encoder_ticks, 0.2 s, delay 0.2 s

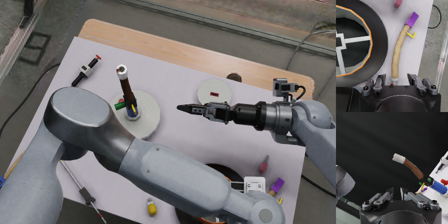R joints 3 66 -69 55 101 -25 -70, 479 104 231, -19 98 -3, 51 8 -86, 16. L joints -2 -80 70 -100 -153 -19 -67, 285 -164 73, 7 -26 -96, 22 -94 27, 49. Camera 156 30 983, 37 12 -92, 32 -95 0
2077,2794,1259,2674,3199,1761,1246,16,2025,1132,2848,905,308,1831,1282,49

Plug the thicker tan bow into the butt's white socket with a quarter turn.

2077,2794,1259,2674,3199,1761,1246,17,2071,1122,2848,952,346,1856,1295,33
